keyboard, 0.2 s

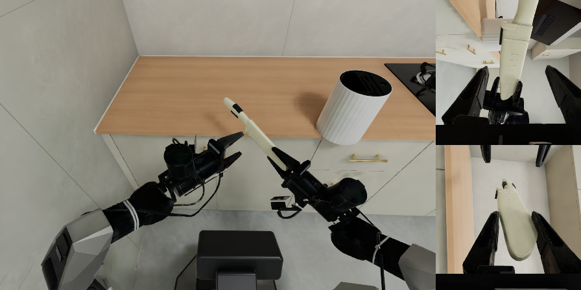R 141 437 352, -66 -22 72, 6 -97 -24, 43. L 49 423 374, 79 0 61, 0 -100 0, 74. Camera 753, -1 75 66, 100 1 0

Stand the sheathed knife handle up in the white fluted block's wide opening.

R> a1 f2 s2 q3 l2 x43
